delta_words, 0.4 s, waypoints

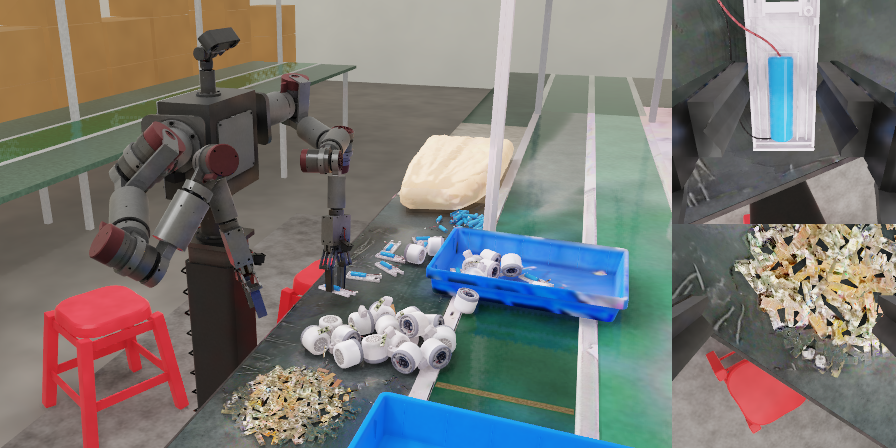R -171 697 1338, 29 95 -14, 30 -23 -93, 82. L -2 812 1720, -1 97 -23, -61 -19 -77, 38. Camera 863, 0 34 94, 100 0 0

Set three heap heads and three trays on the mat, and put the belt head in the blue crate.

R right 0 tipaway 0 L left 16 down 14 near 24 tipnear 3 ccw 19 tipleft 3 close 14
